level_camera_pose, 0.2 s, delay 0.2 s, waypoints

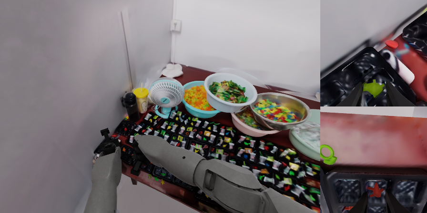R -83 852 414, 1 100 0, -94 1 35, 22. L -292 823 518, -30 70 65, 90 -2 44, 30. Base. Camera 873, 0 70 72, 100 -1 0
R479713353501600500406501535022 L427706380470570565590498544030 B500500500

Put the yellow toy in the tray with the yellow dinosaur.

R479713353500600500406500534025 L426706379470570565590498544034
